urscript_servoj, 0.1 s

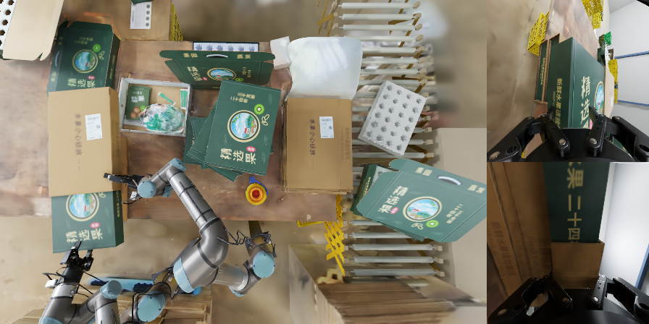R joints 112 -49 70 -20 56 -91, 695 281 264, 56 83 0, -1 1 100, 77. L joints 109 -110 141 -169 -113 109, 405 483 281, 77 -13 -62, 61 -11 78, 78. Camera 448 -354 1225, 8 -3 -100, -34 -94 0
servoj([1.9518, -0.8631, 1.2183, -0.3441, 0.9767, -1.5844]) # right
rq_move(30) # right
servoj([1.9109, -1.9187, 2.4612, -2.9480, -1.9656, 1.9100]) # left
rq_move(29) # left

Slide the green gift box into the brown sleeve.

rq_move(149) # right
servoj([1.8505, -1.8041, 2.4457, -3.1442, -1.9465, 1.8467]) # left
rq_move(49) # left
